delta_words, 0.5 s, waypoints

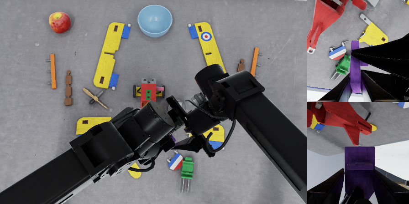R 36 610 106, -69 64 -34, 60 24 -76, 37. L 25 592 94, 41 90 15, 77 -43 48, 12. Camera 766, 0 95 32, 100 0 0

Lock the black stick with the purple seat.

R right 0 tipaway 0 open 15 L up 1 near 2 tipaway 0 close 12
